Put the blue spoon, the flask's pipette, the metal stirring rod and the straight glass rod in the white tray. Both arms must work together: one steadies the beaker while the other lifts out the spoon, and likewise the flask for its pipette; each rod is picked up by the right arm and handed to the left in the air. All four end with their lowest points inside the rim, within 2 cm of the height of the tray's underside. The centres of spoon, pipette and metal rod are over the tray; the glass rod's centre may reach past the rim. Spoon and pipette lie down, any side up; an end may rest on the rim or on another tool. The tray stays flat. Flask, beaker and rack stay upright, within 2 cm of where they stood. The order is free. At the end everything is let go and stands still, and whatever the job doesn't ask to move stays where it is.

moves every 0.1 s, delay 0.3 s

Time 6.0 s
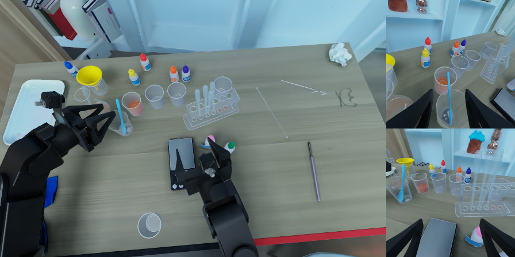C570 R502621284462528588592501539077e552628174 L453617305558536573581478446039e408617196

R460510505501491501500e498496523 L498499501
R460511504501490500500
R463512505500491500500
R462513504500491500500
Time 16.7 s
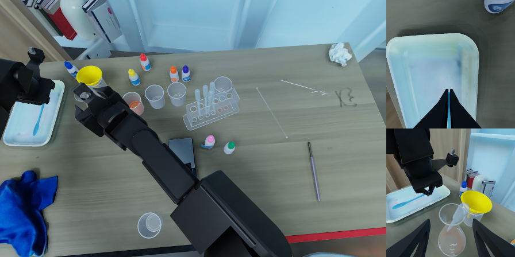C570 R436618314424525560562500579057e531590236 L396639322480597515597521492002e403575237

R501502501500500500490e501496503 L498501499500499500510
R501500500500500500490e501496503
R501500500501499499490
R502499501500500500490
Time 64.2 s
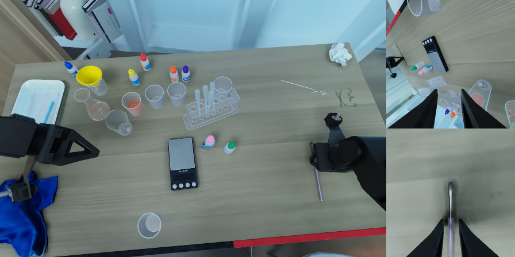C570 R590645277499600507600501497017e616562210 L452610276561579497425560528031e372553220

R502502498499500499495
R503502498500501499495
R502502498500501500495
R502502497499500500495
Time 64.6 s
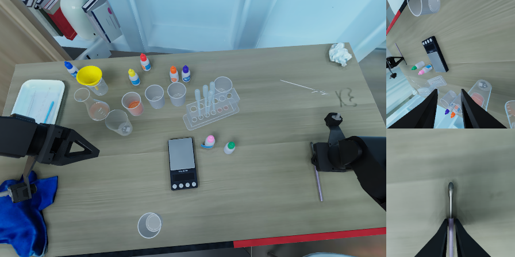C570 R590645277499600507600501497009e616562210 L452610276561579497425560528031e372553220

R501503498
R502503498
R503502498499500499507
R503502498
R503502498
R503502498
R503502498
R503502498
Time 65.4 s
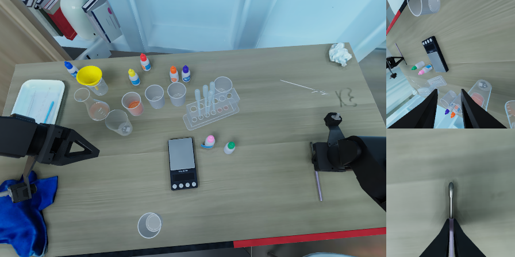C570 R590645277499600507600501497005e616562210 L452610276561579497425560528031e372553220

R503502498
R503502498
R502502498
R503502498
R502502498
R503502498
R503502498
R502496498
R502490498
R498479499500500501500
R494469501
R481465504503499504500
R467463511505499506500
R458467512506499507500
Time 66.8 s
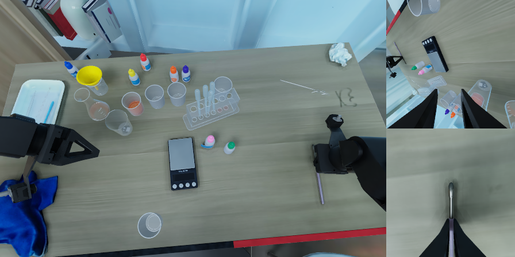C570 R591644274500600503600500495005e617562209 L452610276561579497425560528031e372553220

R456469512506499507500
R452471512505498507500
R449472513505497507500
R451473513506498507500
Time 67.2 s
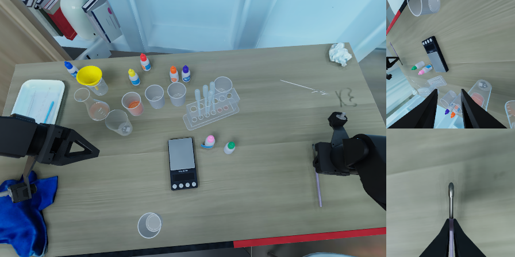C570 R584637274497600504599504490005e618560209 L452610276561579497425560528031e372553220

R452473512506498507500
R453474511505498507500
R452474511505498508500
R452475512506498507500
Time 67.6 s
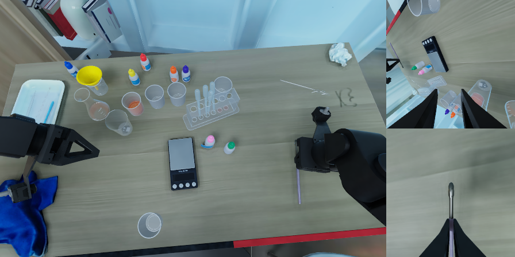C570 R570632275491599506599510488005e614562213 L452610276561579497425560528031e372553220

R454475511506499507500
R453475511505499507500
R453475511505499507500
R453476511505498507500
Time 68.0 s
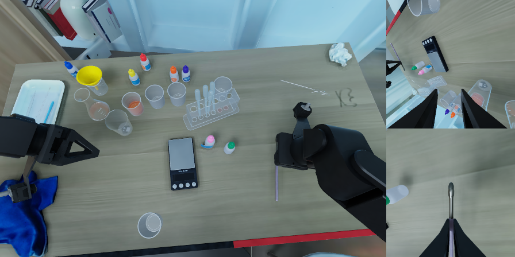C570 R554629277484598508598517486005e608565219 L452610276561579497425560528031e372553220

R453475511506498507500
R455475511506499507500
R455475510505499508500e478510514
R455476510505499507500e476511514
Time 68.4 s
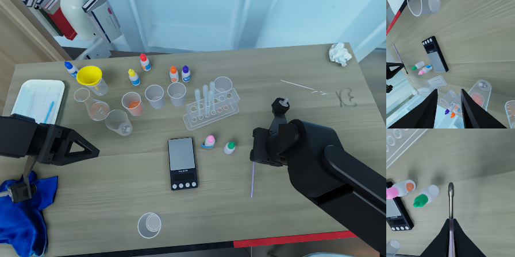C570 R539626280479597511596523484005e601569224 L452610276561579497425560528031e372553220

R455479509505500507500
R456484506503499507500
R458485507503500507500
R461485509503501506500
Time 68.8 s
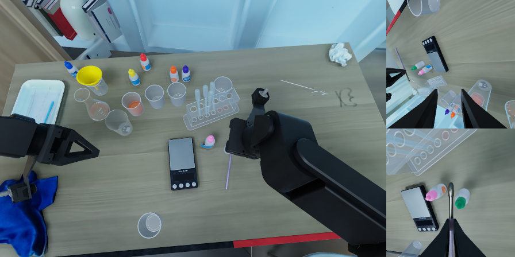C570 R524621283473595515594530483005e593573230 L452610276561579497425560528031e372553220

R461486509502501506500
R461486509503502506500
R461486510503502507500
R461487509503501507500
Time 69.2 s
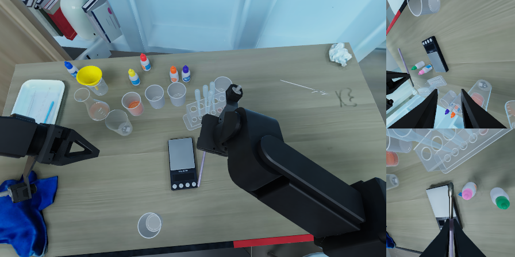C570 R509618285467593517592536483005e582576234 L452610276561579497425560528031e372553220

R463488509502502506500
R463488509502502506500
R462487510502502506500
R462489510502502506500
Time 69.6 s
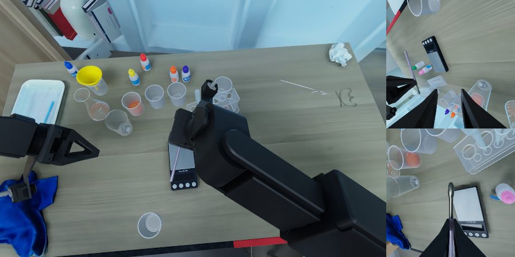C570 R495616287461590520589542482005e571580238 L452610276561579497425560528031e372553220

R463489510502502506500e466510502
R464490509502502506500e466510500
R464491507501501507500
R476491507501501505500
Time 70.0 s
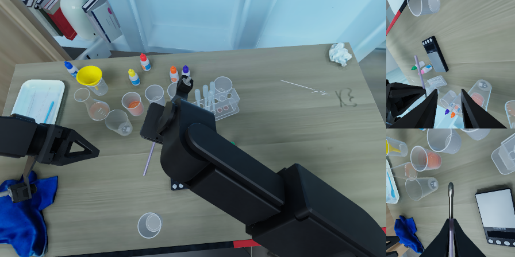C570 R481614291458587525586547480005e559583240 L452610276561579497425560528031e372553220

R483491508501502504500
R485492508501502504500
R482492506501501504500
R483492504501500503500
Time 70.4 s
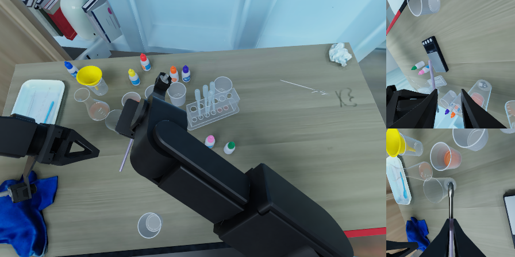C570 R471614293453585526583552479005e550585240 L452610276561579497425560528031e372553220

R488492505501500503500
R493491506502501503500
R493492506501501503500
R491494504
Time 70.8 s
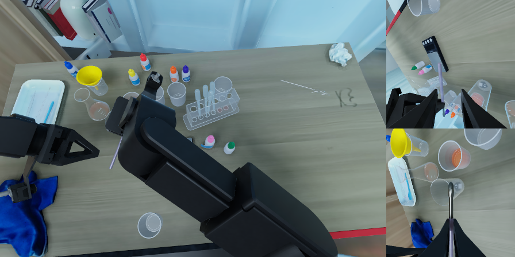C570 R466614293451584525582554479005e545586240 L452610276561579497425560528031e372553220

R490494504
R490493504502501503500
R494492504502501503500
R496492502
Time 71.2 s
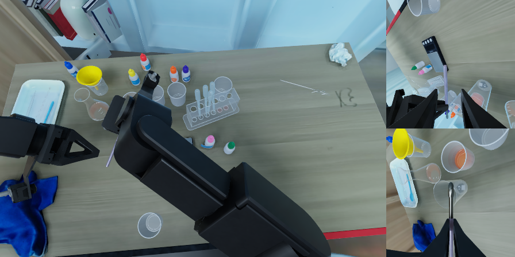C570 R463615294451583526581554479005e543586239 L452610276561579497425560528031e372553220

R498491503
R498490504
R498490504
R498492503
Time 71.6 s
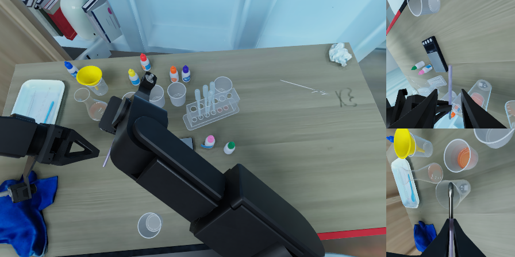C570 R462615294450583527580555478005e542587239 L452610276561579497425560528031e372553220

R498493502
R498495501
R498496501
R499498500
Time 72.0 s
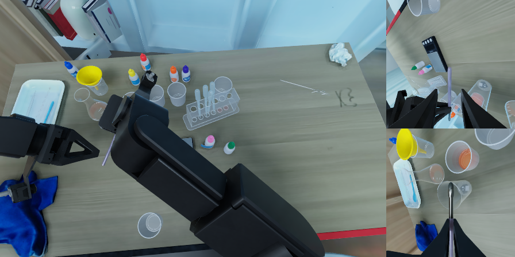C570 R462615295449582527580556478005e542587239 L452610276561579497425560528031e372553220

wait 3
L503504500
L506508500
L511514500500501499495
L514519499500501499495
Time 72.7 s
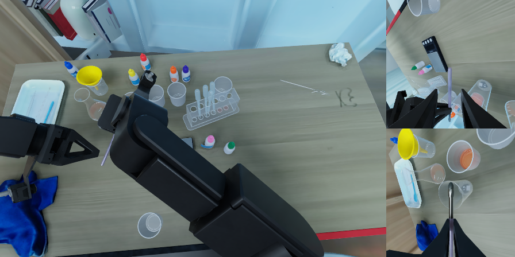C570 R462614295449582527580557478005e542587239 L452610276561579497425560528031e372553220

L511518500500500500494
L508516499500500501494
Re502495503 L503510501500500501494
Re502495503 L501506500499500501494
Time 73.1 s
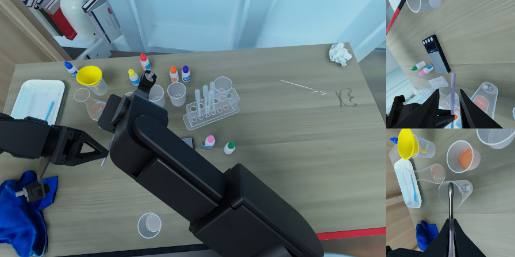C570 R462614295449582527580557478005e542587239 L457614276563578498426561529026e374556222

R502498502 L499504501499500501494
R501498501 L500503500500500500494
L500503501500500500494
L500503500500500500495
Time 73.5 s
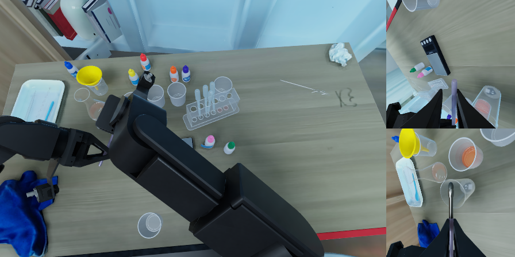C570 R461614295448581527579558478005e542587239 L458616276563578498426561529017e376557223

L500502500500500500495
L501501499500500500495
L502500499500500500495
L501500499500500500495
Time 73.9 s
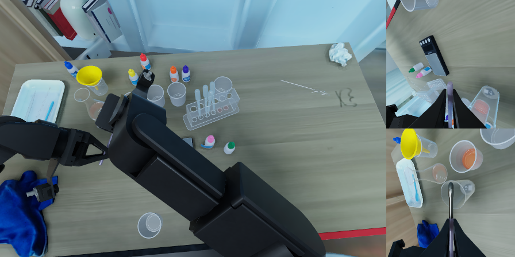C570 R461614295449581527579557479005e542586240 L458617276562578498425560528006e376558223

L501500500500501500495
R499500500500500500521 L501500500500500500507
R499500500500500500521
R500500500500500500514
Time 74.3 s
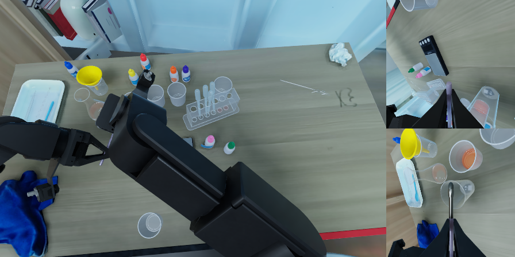C570 R461614295449581527579557479005e542586240 L458617276562578498425560528005e376558223

hold
hold
hold
hold
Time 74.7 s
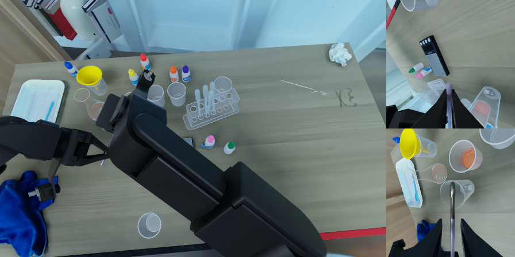C570 R461614295449581527579557479025e542586240 L458617276563578498426560529005e376558223

R502496499 L493499501500500501500
R505492498 L487498503499499502500
R509484496 L476496507500497503500
R514479495 L464494512500496505500
R513473496501499500515 L456495515500495506500
R510469497501499500515 L457492519501494506500
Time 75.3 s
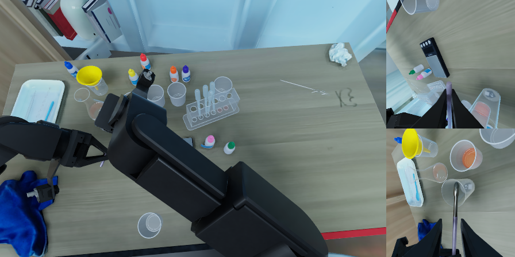C570 R463611294449582527579557478025e544585241 L457617275562579496425560528005e375557222

R507475499502500500529 L459493517501495505500
R504483499502500500522 L459495516501495505500
R503495498500500500512 L457497517500494506500
R503499500 L457497517500494506500
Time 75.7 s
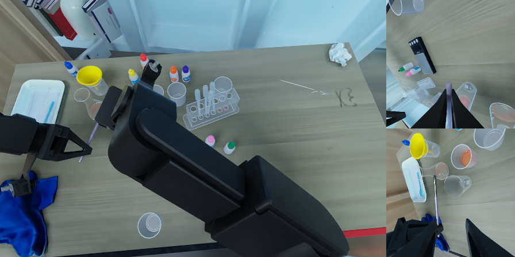C570 R467600293449581528579557479048e547581243 L443616279557582496421556525005e372554220

R503501501 L458497517501494506500
R503501501 L457498516500494506500
R502501500 L457499516500495505500
L458499517501495505500
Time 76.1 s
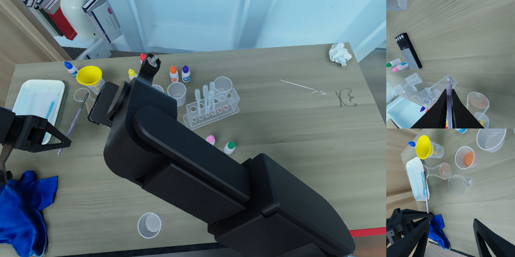C570 R467599292449581528579557479059e548579243 L430617284551586498416550520005e371552218

L457501517500494506500
L457502516500494506500
L458503517500494506500
L461505516500494505500
